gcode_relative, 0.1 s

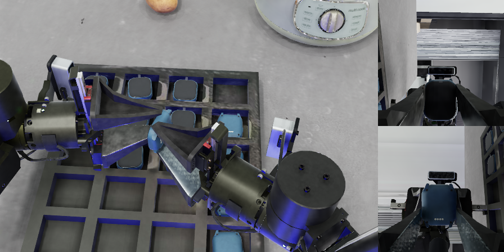R 280 56 158, 43 90 0, 1 0 -100, 38. L 302 73 158, 23 -97 1, 1 1 100, 37. Camera -34 -38 625, 58 11 -80, 19 -98 0

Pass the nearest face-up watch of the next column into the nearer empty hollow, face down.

T1 G91 G1 X0.0 Y0.0 Z0.0 A0.0 B0.0 C0.0 S27.7
T2 G91 G1 X0.0 Y0.0 Z0.0 A0.0 B0.0 C0.0 S29.4
